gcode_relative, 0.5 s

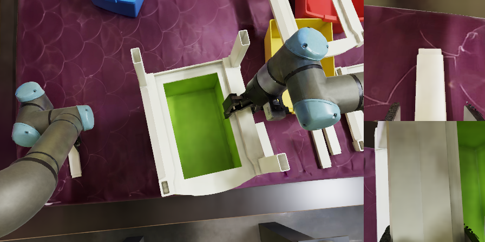R 472 -98 375, -22 35 -91, -4 93 36, 67. L 461 488 58, -50 -6 -87, -12 99 0, 65. Camera 299 76 1229, 19 -2 -98, -10 -99 0

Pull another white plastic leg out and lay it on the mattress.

T1 G91 G1 X0.0 Y0.0 Z0.0 A0.0 B0.0 C0.0 S40.0
T2 G91 G1 X47.8 Y-51.4 Z51.2 A-12.6 B-10.8 C-7.3 S65.6
